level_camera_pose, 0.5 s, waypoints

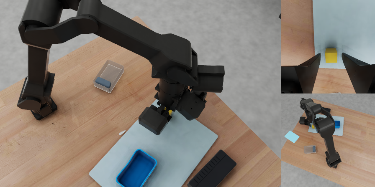R 70 680 315, 1 100 0, -58 0 -82, 47. Camera 709, 0 88 48, 100 0 0
R517670329501600500442500418047

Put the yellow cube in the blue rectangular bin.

R517672329500600500442500418014
